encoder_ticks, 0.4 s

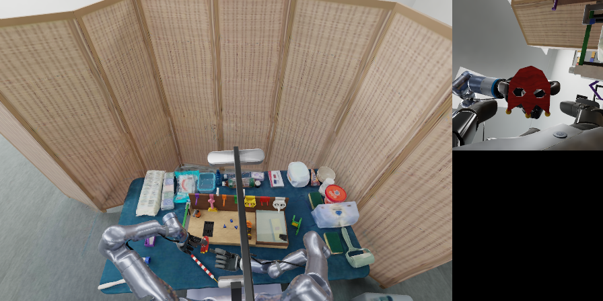R joints 48 -104 9 -94 -70 27 113, 274 88 130, 48 71 52, 30 42 -86, 72, tips -16 84 134, -22 148 134, -28 81 85, -45 82 78, -63 85 73. L joints -60 -52 -35 -108 -97 54 58, 298 141 162, 1 -89 -45, 25 44 -86, 63, tips -2 82 133, 13 139 149, 16 84 79, 34 90 74, 51 88 66. Camera -105 22 1252, 69 -2 -73, -5 -100 -2
2597,866,2145,983,1248,2351,3329,72,-16,84,134,-22,148,134,-28,81,85,-45,82,78,-63,85,73,1369,1453,1649,815,943,2660,2704,63,-2,82,133,13,139,149,16,84,79,34,90,74,51,88,66

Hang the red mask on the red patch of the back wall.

2617,865,2169,994,1222,2310,3386,79,-16,85,134,-23,147,135,-28,82,85,-45,82,78,-63,85,73,1369,1453,1649,815,943,2660,2704,19,-2,82,133,13,139,149,16,84,79,34,90,74,51,88,66
